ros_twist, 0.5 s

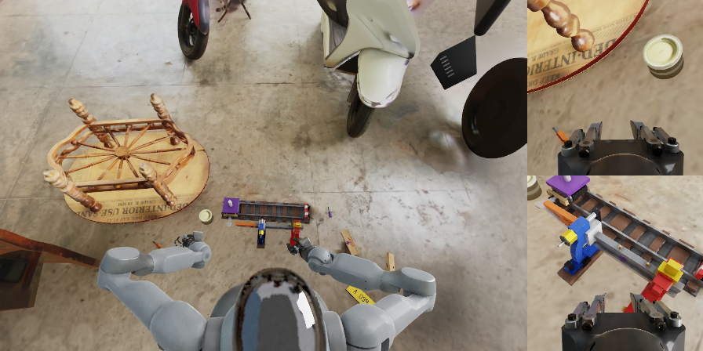R 398 -105 152, 46 33 -82, 58 -82 0, 35. L 420 426 126, 43 42 -80, 8 -90 -43, 40. Camera 46 17 1541, 47 1 -88, 0 -100 -1

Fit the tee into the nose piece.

right_twist: {linear: {x: 0.000, y: 0.000, z: 0.000}, angular: {x: 0.00, y: 0.00, z: 0.00}}
right_gripper: {position: 0.036}
left_twist: {linear: {x: -0.040, y: 0.122, z: -0.060}, angular: {x: -0.01, y: -0.30, z: 0.65}}
left_gripper: {position: 0.040}
